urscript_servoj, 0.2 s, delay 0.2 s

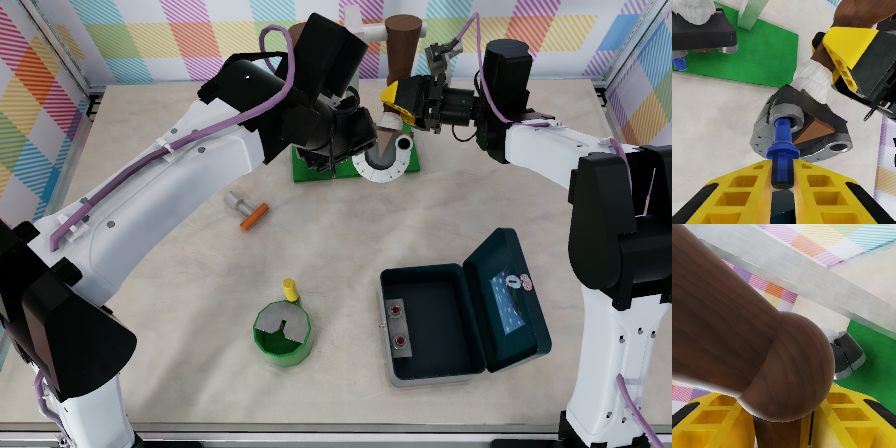R joints 9 129 92 20 -64 48, 528 -78 176, 28 95 -13, 39 -24 -89, 29. L joints -38 114 113 -52 0 -55, 405 -19 218, 47 -38 -79, 16 -85 50, 12. Camera 1 -3 701, 49 2 -87, 0 -100 -2
servoj([0.1618, 2.2458, 1.6038, 0.3411, -1.1183, 0.8452]) # right
rq_move(177) # right
servoj([-0.6642, 1.9867, 1.9697, -0.8993, 0.0027, -0.9657]) # left
rq_move(222) # left

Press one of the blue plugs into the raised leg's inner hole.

rq_move(255) # right
servoj([-0.6531, 2.0223, 2.0001, -0.8952, 0.0216, -0.9579]) # left
rq_move(255) # left
